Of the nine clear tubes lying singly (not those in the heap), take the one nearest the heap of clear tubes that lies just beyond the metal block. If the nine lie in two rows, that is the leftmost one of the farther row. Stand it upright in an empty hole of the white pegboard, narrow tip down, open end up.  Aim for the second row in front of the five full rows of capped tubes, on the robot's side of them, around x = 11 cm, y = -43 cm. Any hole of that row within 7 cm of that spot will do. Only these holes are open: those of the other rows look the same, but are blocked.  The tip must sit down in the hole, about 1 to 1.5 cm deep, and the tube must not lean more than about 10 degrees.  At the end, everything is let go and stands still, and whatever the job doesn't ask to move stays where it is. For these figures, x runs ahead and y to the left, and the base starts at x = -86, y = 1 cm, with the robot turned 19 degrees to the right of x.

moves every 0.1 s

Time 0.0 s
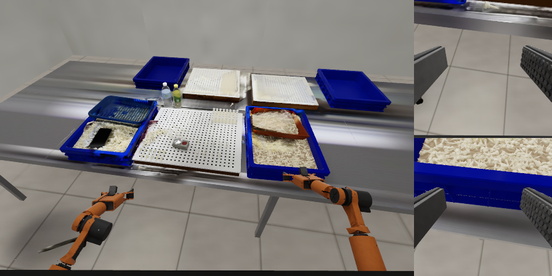C543 R601693393501567575600498500074e604651254 L404706379499567575600499501073e399653239 E500543

R503493489496506502500 L500492500 B500500497
R505487478492511503500 L502484501
R505486476492512503500 L502482501
R506485476492513503500 L502482501
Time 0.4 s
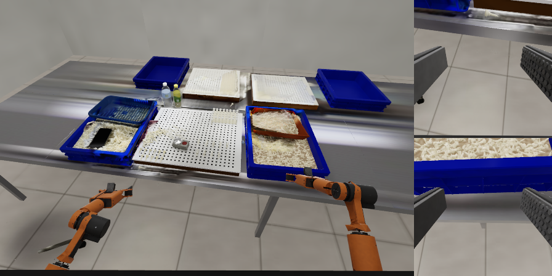C543 R603689384509575566599503483074e598651256 L403700378499567575600499502073e398653239 E500543

R505485476491513503500 L502481501
R505484476492512503500 L502481501
R505484476492512503500 L502482501
R505485476491512503500 L503482501
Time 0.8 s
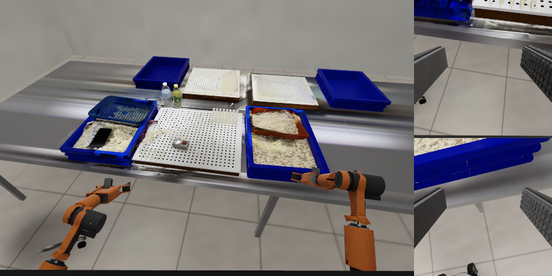C543 R606682373517583552593504463074e591649261 L403692378499567575600499502073e397653241 E500543

R505484477491512503500 L502482501
R506484477492513503500 L502481501
R505484477492513503500 L502481501
R505484476492512503500 L502482502
